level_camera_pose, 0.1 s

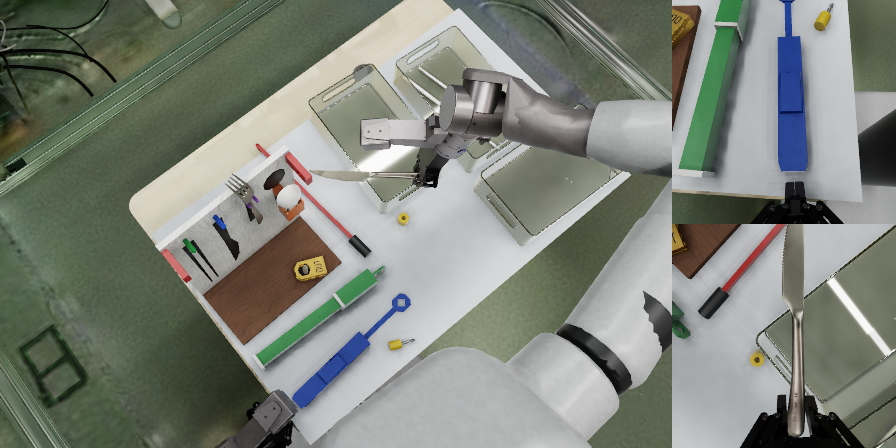R 149 1087 441, -18 98 0, 6 1 100, 17. L -84 1180 36, 49 74 46, 69 0 -73, 0. Camera 1206, 0 95 31, 100 0 0
R537772360482598500506501600017 L479795259549574546569500427000

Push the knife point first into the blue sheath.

R539772356482598497493502600000 L479796259549574546569500428000
